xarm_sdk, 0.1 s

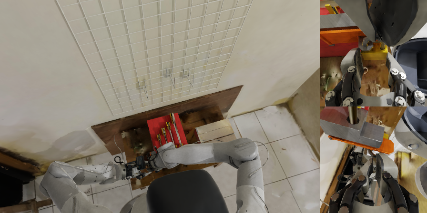R 279 104 202, -3 38 -92, -87 -47 -16, 3. L 278 111 139, 18 -87 -45, -98 -21 1, 43. Camera 54 43 1481, 41 1 -91, 0 -100 -1
right.set_servo_cartesian([278.7, 103.9, 202.2, -169.9, 20.2, -58.1])
right.set_gripper_position(17)
left.set_servo_cartesian([278.4, 111.4, 139.1, 179.1, -62.9, -77.1])
left.set_gripper_position(288)

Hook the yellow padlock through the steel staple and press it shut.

right.set_servo_cartesian([277.2, 99.7, 207.6, -170.3, 19.9, -58.2])
right.set_gripper_position(8)
left.set_servo_cartesian([278.0, 109.7, 136.8, 179.2, -64.1, -77.3])
left.set_gripper_position(0)
